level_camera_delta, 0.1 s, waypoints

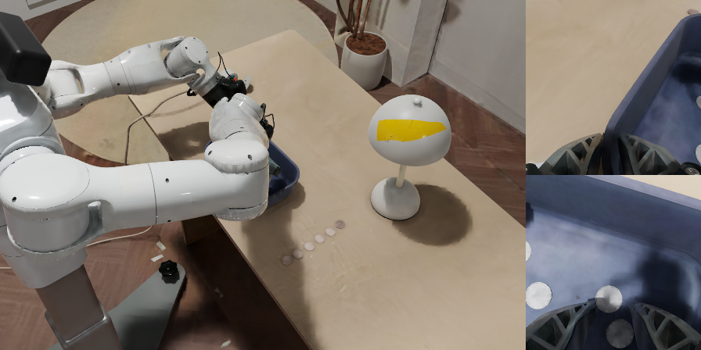R -8 1060 961, 19 95 25, 80 0 -60, 33. L -28 1039 1101, 65 71 -28, -36 -4 -93, 11. Camera 1086, 0 74 67, 100 0 0

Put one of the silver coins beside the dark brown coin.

R500510501500499500501 L501501500500501500493
